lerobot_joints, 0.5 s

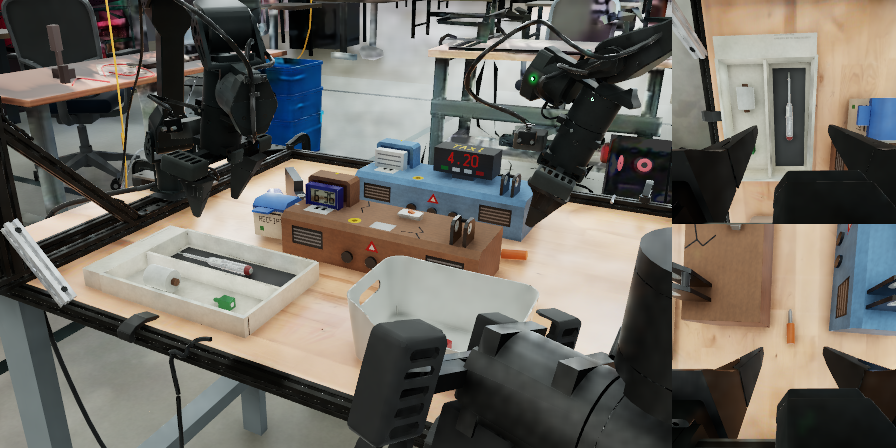R joints -16 71 40 -38 -7 -17, 55 -212 87, -2 35 -94, 100 4 0, 67. L joints -31 111 90 -77 5 149, -190 190 116, 0 18 -98, 100 0 0, 79. Camera -844 -372 426, 81 45 -38, 49 -87 -1
{"right_j1.pos": -15.6, "right_j2.pos": 71.1, "right_j3.pos": 39.9, "right_j4.pos": -38.5, "right_j5.pos": -7.1, "right_j6.pos": -17.1, "right_grip.pos": 84, "left_j1.pos": -30.7, "left_j2.pos": 110.9, "left_j3.pos": 89.6, "left_j4.pos": -77.1, "left_j5.pos": 5.3, "left_j6.pos": 148.9, "left_grip.pos": 99}

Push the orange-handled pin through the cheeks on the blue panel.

{"right_j1.pos": -14.3, "right_j2.pos": 81.5, "right_j3.pos": 33.1, "right_j4.pos": -21.0, "right_j5.pos": -6.4, "right_j6.pos": -15.9, "right_grip.pos": 39, "left_j1.pos": -30.7, "left_j2.pos": 110.9, "left_j3.pos": 89.6, "left_j4.pos": -77.1, "left_j5.pos": 5.3, "left_j6.pos": 148.9, "left_grip.pos": 100}
